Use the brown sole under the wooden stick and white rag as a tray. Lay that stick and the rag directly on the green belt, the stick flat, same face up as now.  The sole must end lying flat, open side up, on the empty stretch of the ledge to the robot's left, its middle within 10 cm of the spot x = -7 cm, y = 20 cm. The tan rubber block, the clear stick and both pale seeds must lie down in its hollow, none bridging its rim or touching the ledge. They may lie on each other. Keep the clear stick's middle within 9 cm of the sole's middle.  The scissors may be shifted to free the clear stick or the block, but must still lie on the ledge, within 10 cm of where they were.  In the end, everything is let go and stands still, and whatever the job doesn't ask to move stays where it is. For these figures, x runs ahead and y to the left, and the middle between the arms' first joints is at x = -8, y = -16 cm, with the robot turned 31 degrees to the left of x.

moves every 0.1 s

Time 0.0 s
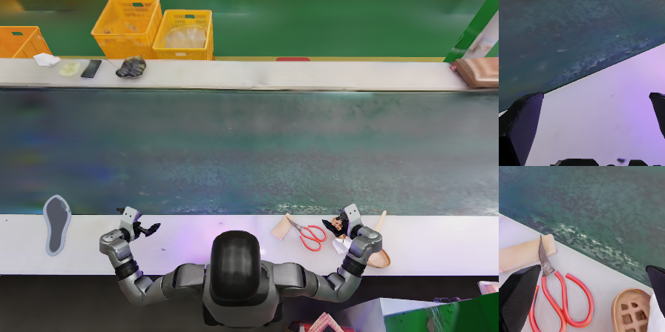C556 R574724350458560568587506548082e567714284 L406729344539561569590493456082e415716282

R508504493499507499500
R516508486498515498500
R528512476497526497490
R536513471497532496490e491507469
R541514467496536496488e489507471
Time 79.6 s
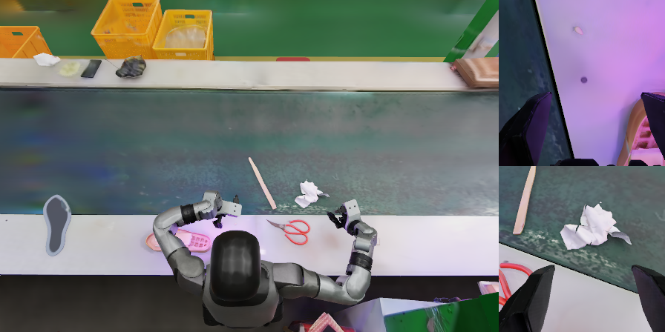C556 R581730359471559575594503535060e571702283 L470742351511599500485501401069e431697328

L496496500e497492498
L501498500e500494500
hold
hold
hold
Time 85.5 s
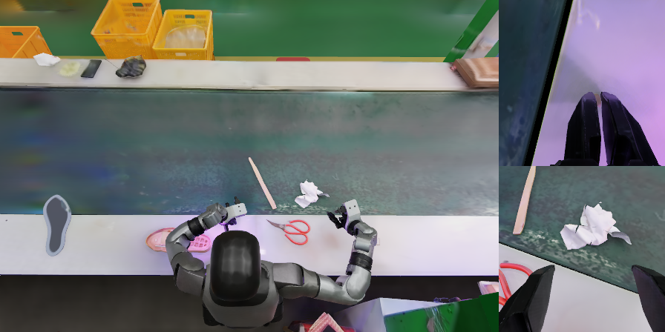C556 R581730359471559575594503535060e571702283 L483760354537592512528501404004e436719323

L500484498
L500473500
L502463505503500498496
L503465506504500498496
L503470505503500498496
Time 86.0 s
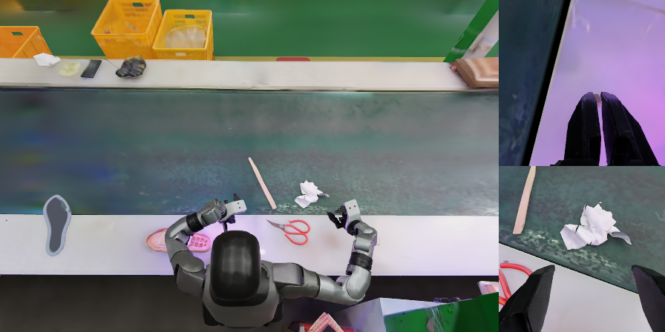C556 R581730359471559575594503535060e571702283 L482751352535593509528498404004e436714325

L502480505503500499497
L502488505503500499496
L502492505504500498496
L502492506504500498496
L503493506504500498496
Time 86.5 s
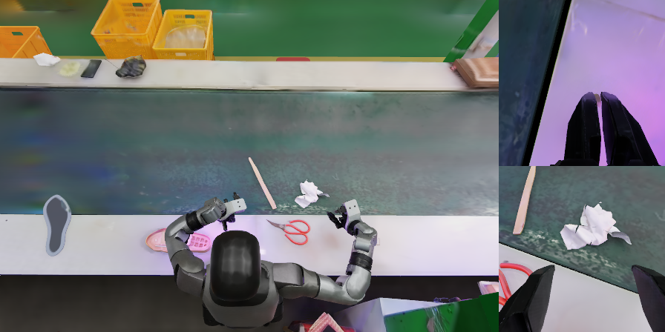C556 R581730359471559575594503535060e571702283 L482748352535593508529498404004e436713326

L502494506504500499496
L502494505503500499496
L502496504
L501498502
hold
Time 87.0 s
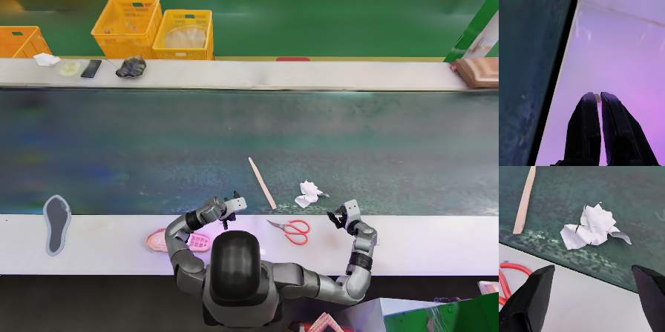C556 R581730359471559575594503535060e571702283 L483747353536593510528500404004e436712326

hold
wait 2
L486500496500503501496
L471501492499505503496
L453502484498509505496
L446503478497512505497
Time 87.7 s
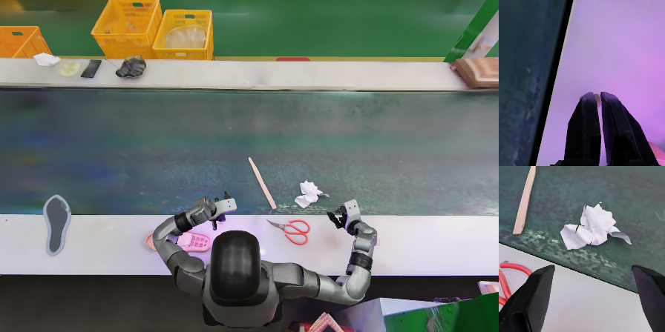C556 R581730359471559575594503535060e571702283 L469747351532594509525501403004e427708321

L443502477498513505497
L448501477498514504496
L451500481499513503496
L451499484500512503497
L451499486501510504497
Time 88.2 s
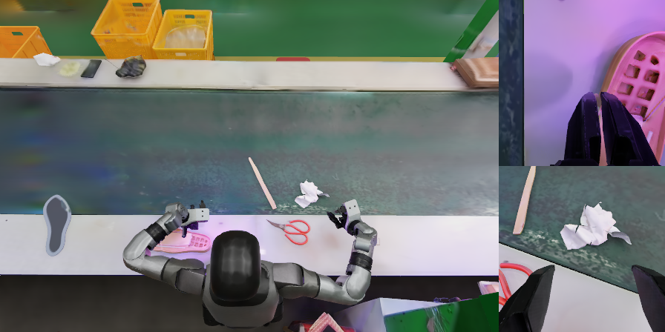C556 R581730359471559575594503535060e571702283 L444748343526597502509500400004e413697304

L451499487501510504497
L451500487500509504497
L450500487500509504496
L448500486500509505497
L446500484500509505497
